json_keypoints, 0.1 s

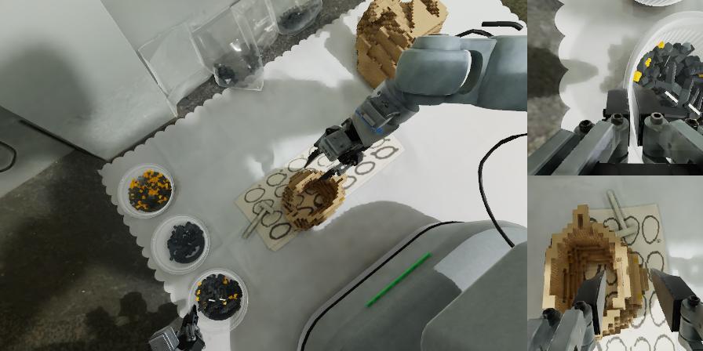R 300 -16 170, 2 58 -82, 100 -2 1, 39. L 219 396 44, 50 -33 -80, -14 -94 30, 4. Camera 244 164 790, 18 -13 -97, -60 -80 0
{"right": {"points": [298.1, -84.8, 267.9, 270.5, -15.0, 169.7, 329.8, -16.2, 170.2]}, "left": {"points": [158.4, 435.3, 140.3, 217.0, 384.2, 48.1, 220.3, 407.2, 40.7]}}

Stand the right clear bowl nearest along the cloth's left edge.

{"right": {"points": [300.7, -81.1, 264.4, 271.3, -12.7, 165.9, 329.7, -12.3, 166.0]}, "left": {"points": [155.8, 436.2, 134.2, 214.1, 387.0, 41.0, 216.8, 405.8, 34.9]}}
